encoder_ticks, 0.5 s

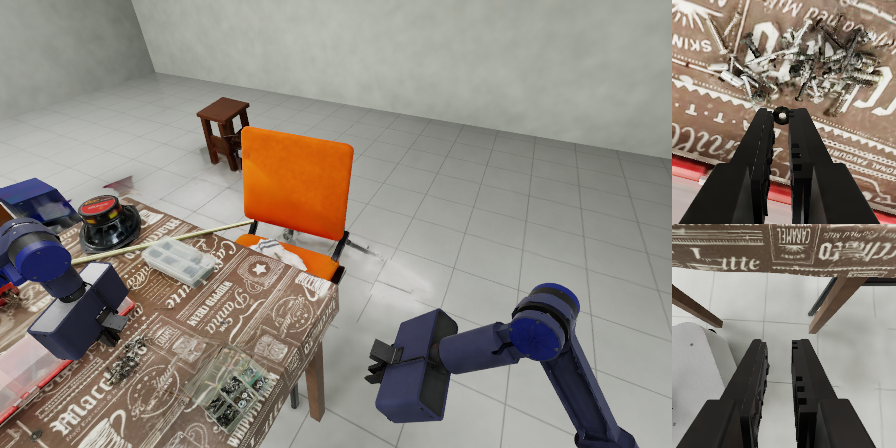R joints -36 83 67 -114 36 98 -27, 538 -72 111, 23 52 -82, 91 -41 -1, 10. L joints -2 58 -34 -80 -60 99 58, 631 444 60, 0 1 -100, -100 10 0, 6. Base. Camera 290 -2 657, 76 -1 -65, 0 -100 1
1638,2998,2805,754,2463,3166,1745,10,2020,2709,1665,1132,1361,3178,2704,6,0,0,2048

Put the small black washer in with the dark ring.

1638,2998,2805,754,2463,3166,1745,9,2033,2847,1677,1074,1407,3243,2468,1,0,0,2049
